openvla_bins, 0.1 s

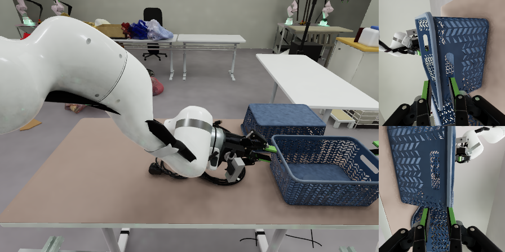R 654 77 723, -99 13 11, -17 -83 -54, 33. L 255 89 665, 97 23 13, -26 81 53, 34. Camera 571, 1 -84 -55

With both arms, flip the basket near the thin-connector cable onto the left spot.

127 133 117 128 124 135 98 128 128 128 128 128 128 100
